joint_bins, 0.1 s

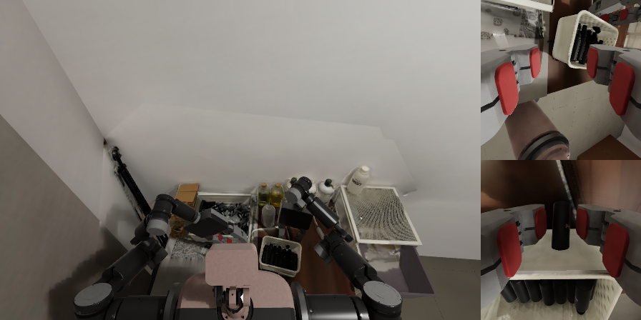R joints -36 97 -135 64 44 -112 -115, 397 -255 34, -17 6 -98, -30 -95 -1, 43. L joints -142 -101 139 -115 -56 109 -94, 320 8 217, 1 -56 -83, -2 -83 56, 66. Camera -126 -27 1223, 69 2 -73, 0 -100 -2

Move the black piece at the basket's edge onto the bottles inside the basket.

127 128 128 128 128 129 128 103 128 128 128 128 128 128 128 149
